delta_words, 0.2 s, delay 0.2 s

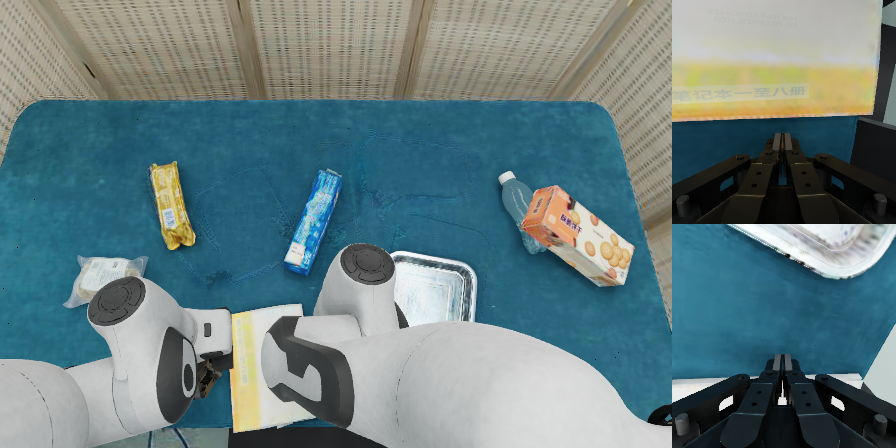R -13 846 83, -17 96 -24, 26 -19 -95, 1. L -214 844 51, 12 98 -18, 16 -20 -97, 1. Camera 880, 1 93 37, 100 -1 0

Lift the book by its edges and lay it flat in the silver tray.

R left 4 down 11 tipaway 0 close 1 L right 3 down 10 away 1 tipaway 0 close 1
